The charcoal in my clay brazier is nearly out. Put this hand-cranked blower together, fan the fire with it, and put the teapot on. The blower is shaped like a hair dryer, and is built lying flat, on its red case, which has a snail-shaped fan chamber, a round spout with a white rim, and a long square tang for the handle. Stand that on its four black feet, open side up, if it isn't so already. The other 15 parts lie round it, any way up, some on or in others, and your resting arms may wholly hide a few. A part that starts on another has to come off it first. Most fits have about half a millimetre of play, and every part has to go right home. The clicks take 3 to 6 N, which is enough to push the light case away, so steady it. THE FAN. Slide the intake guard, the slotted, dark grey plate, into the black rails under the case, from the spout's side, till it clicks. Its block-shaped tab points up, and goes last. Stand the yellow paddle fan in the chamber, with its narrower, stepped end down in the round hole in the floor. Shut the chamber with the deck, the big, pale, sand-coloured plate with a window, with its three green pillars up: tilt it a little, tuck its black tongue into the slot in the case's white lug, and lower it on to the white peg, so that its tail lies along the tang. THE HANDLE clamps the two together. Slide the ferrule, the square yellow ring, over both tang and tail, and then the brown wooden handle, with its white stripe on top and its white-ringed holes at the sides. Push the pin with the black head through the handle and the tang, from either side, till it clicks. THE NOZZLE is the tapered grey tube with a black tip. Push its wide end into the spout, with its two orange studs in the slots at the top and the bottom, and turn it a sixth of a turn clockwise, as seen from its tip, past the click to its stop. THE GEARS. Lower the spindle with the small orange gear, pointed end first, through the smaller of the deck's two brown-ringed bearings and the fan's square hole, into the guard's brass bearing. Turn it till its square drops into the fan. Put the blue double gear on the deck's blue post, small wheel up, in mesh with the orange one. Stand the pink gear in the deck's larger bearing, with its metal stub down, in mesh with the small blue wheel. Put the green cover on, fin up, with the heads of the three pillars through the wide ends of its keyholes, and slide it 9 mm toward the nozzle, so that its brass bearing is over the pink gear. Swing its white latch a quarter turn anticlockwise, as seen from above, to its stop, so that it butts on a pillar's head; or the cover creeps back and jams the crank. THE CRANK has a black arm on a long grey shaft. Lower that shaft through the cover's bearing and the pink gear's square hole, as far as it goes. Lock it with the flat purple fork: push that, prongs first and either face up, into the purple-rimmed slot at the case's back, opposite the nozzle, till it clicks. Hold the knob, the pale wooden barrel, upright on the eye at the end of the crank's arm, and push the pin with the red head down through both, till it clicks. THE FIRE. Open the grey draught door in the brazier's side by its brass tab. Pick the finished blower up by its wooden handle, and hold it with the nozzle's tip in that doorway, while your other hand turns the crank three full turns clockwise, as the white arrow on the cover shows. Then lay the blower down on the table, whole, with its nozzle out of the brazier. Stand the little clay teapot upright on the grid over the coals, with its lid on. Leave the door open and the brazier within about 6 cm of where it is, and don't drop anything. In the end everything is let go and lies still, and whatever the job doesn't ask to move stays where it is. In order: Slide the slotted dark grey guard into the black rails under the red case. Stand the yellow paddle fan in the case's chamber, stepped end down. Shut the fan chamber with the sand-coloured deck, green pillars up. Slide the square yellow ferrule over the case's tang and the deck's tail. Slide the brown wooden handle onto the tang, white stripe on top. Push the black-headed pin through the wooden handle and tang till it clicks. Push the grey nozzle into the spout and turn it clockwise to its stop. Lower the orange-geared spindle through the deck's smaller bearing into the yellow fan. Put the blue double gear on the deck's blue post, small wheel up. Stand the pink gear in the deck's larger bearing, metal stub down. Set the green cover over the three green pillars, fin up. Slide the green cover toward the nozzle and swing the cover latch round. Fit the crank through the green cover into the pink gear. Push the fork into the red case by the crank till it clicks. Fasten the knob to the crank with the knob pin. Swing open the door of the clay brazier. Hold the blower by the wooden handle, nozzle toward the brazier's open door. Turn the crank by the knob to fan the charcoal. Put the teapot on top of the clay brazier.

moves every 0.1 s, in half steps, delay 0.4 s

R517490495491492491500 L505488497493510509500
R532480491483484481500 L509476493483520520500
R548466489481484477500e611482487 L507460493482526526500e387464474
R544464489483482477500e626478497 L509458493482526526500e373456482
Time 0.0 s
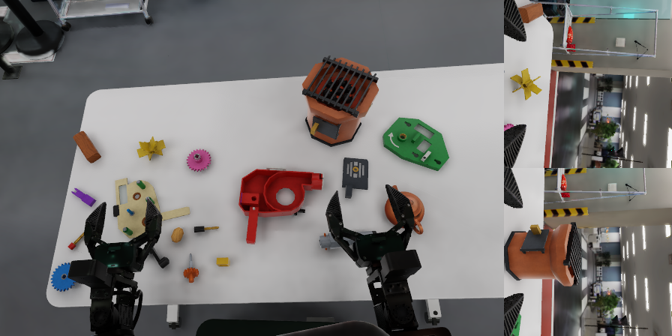C565 R538681324492502600600502508095e553659175 L417686327499504600600494501094e433660180

R540464488484480475500 L514464490482526526500
R540466488481482477500 L514464490482526524500
R542466488481482477500 L511464492482526524500
R544464491484482475500e585474529 L509460493482524526500
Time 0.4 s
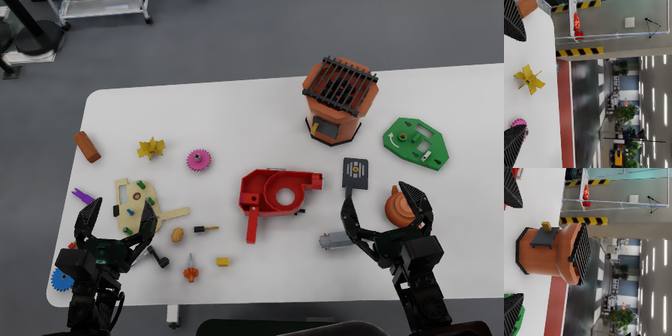C565 R544678322483516597598493519095e563657173 L418682326511516598599505488094e422656178

R546462493484482475500e583472537 L509460493482524526500
R546462493484482475500 L511458496482526524500
R546462493483482477500 L509460495482526524500
R546464493483482477500 L509458497484526526500
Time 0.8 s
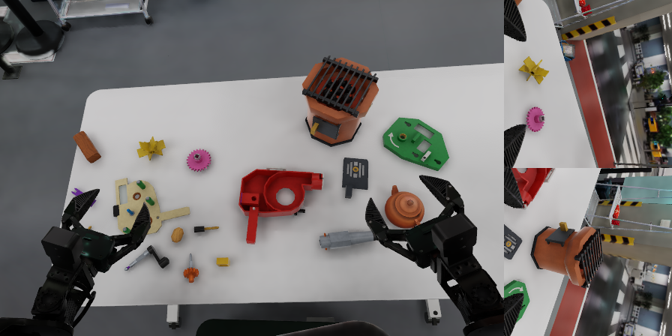C565 R552673319473536589591480536095e583652177 L421676324525535590592520466094e401648180

R547462495484482475500 L509458497484524526500
R546464493484482475500 L509458497484524524500
R546464493484482475500 L509458497484526524500
R546466493482482475500 L509460497484526524500
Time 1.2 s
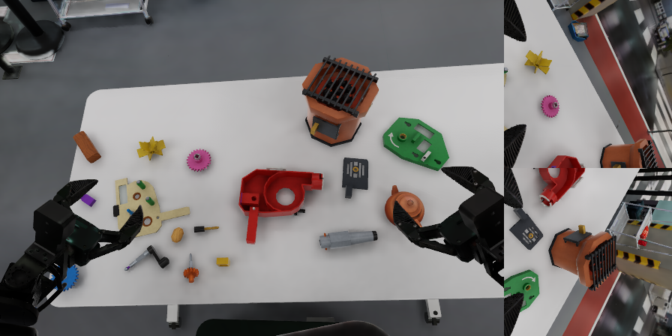C565 R560668316468553578581473552095e599645186 L423670322534553578580528447094e387640189

R547468495481482477500 L509460497484526526500
R547468495481482477500 L507460497482524526500
R531480499490492484500 L502474502490514515500
R514490502499498494500 L497490506499504504500
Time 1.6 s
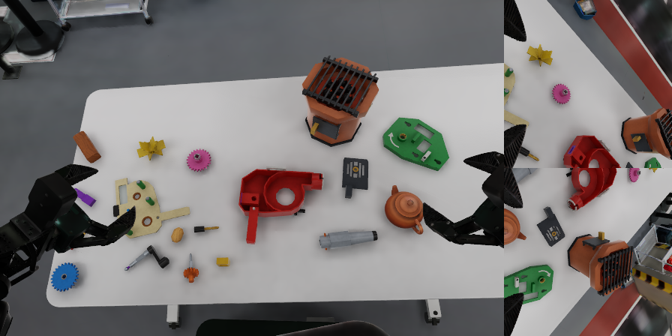C565 R567663313467567567570469565095e611635195 L425664320536567565566531431094e376630201

hold
hold
hold
hold
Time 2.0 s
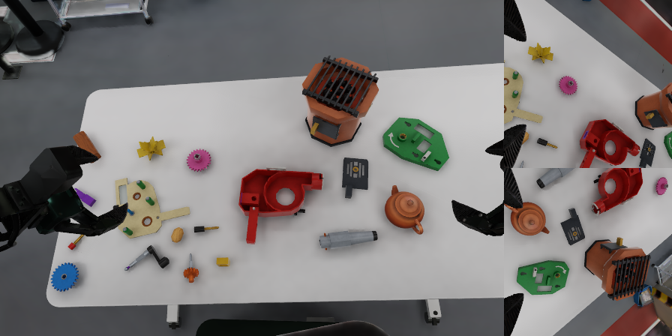C565 R574659313471577557560468574095e620622203 L426658320535576554552532421094e368618214

R489510504499486494460
R478520509498472488460
R474532508497464483460
R477534507497464483460
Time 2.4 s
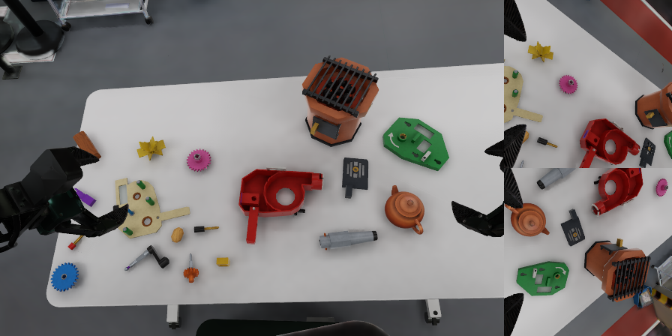C565 R574659312471577557559468574095e621620203 L426659319535576554552532421094e368618214

R477532507496466485469
R476530509496466485480
R478530509497464483489
R480530509498464484500
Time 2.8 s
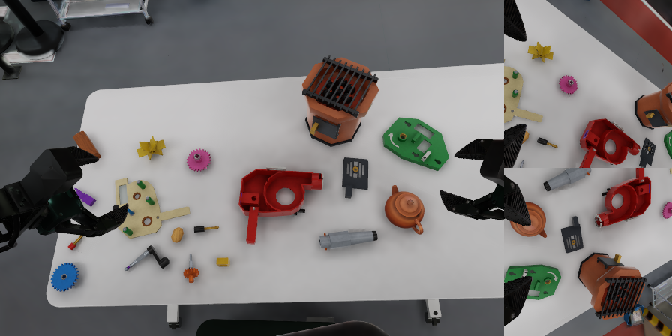C565 R569663315466580549537463585052e624613207 L426659319535576554552532421094e368618214

R474528510498466484500
R470526512498466486500
R466524513498464488500
R472526514498466488500
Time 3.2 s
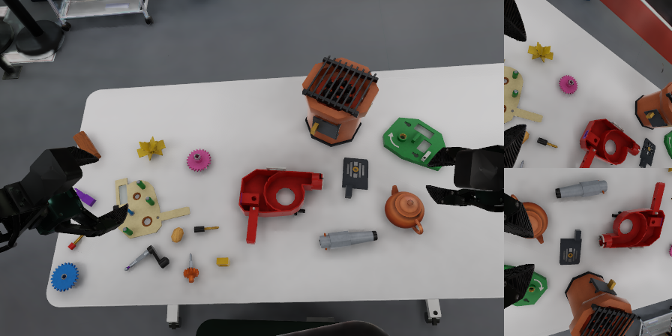C565 R565669316465585539510462592033e625607215 L426659319535576554552532421094e368618214

R472526514498466488500
R472524512498464486500
R472524514498464486500
R472526514498466486500
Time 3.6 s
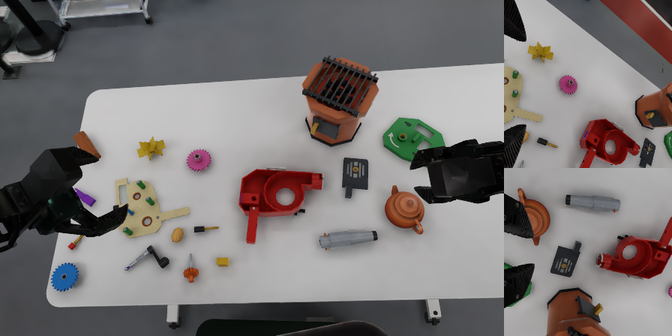C565 R560674318466590529482464592032e621616223 L426659319535576554552532421094e368618214

R472526514498466486500
R472524512498464486500
R472524512498464486500
R474526514498466486500
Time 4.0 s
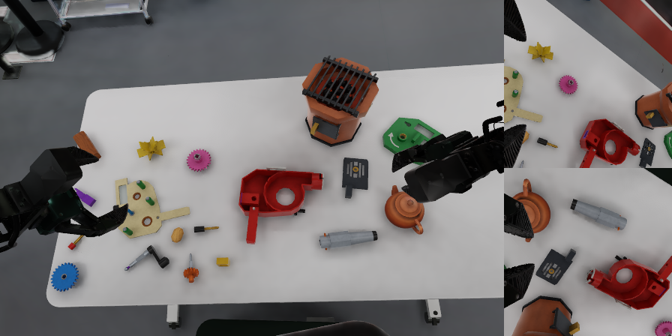C565 R555679320470593519456469584032e615623232 L426659319535576554552532421094e368618214

R472526514498466486500
R474526512498464486500
R474524512498464486500
R476526512498466484500
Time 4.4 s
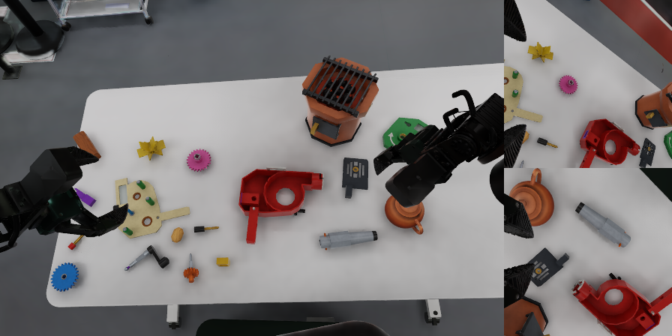C565 R549685322476597511433476570032e609626242 L426659319535576554552532421094e368618214

R474526512498466484500
R474526512498464486500e459480554
R476528512498464486500e460476552
R484526512498466484500
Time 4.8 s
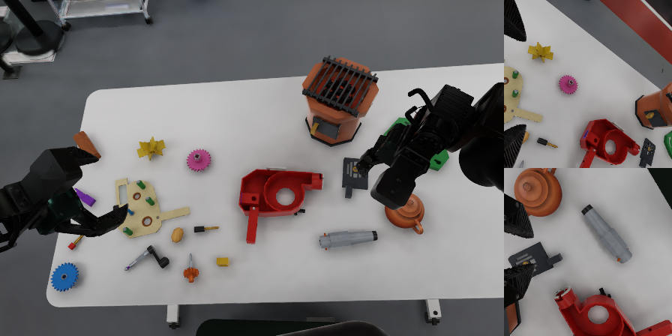C565 R545690324485599505415485551032e601627252 L426659319535576554552532421094e368618214

R487518506500478490500
R493516503499490494500
R498518502499494496500
R494518501498492498500
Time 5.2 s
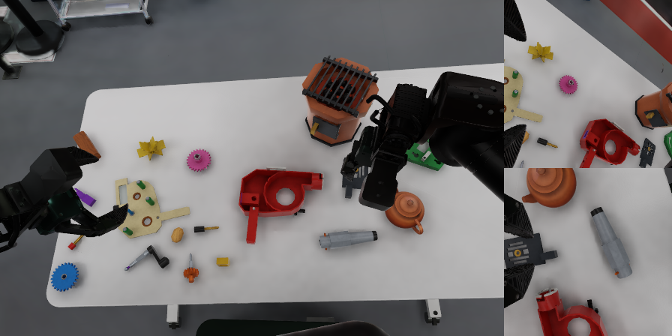C565 R540695326494600501405494531032e594625260 L426659319535576554552532421094e368618214

R496516501500494498500e495490509
R496514501500494498500e495490509
R500514500501494496500
R498516502500494498500
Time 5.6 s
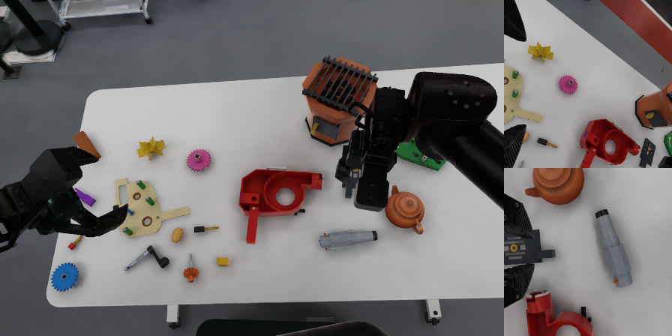C565 R539699327498600500402498522032e589624264 L426659319535576554552532421094e368618214

R494510499
R498504500
hold
hold
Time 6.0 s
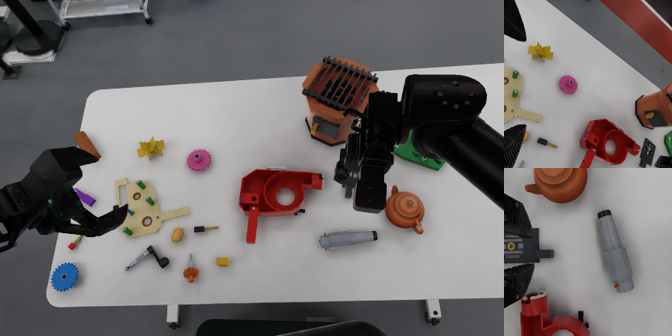C565 R539702327500600501402500518032e588623265 L426659319535576554552532421094e368618214

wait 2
R494522497
R494540497498500500500
R495544491
R499536494
R499530496
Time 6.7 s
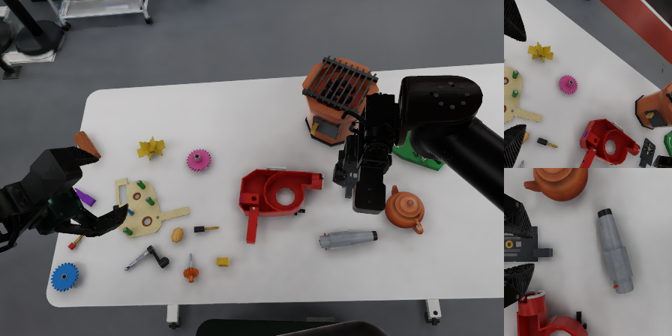C565 R538703328500600501402499517032e586624266 L426659319535576554552532421094e368618214

R501524496
R501520496
R500518498
R498514498
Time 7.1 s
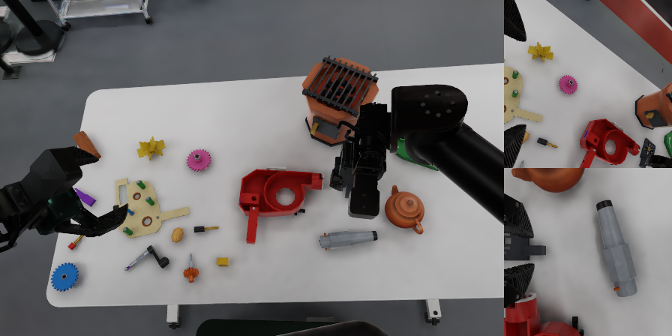C565 R538710327500600500402500518032e584626266 L426659319535576554552532421094e368618214

R499512496
R500514498
R500518498
R501512496
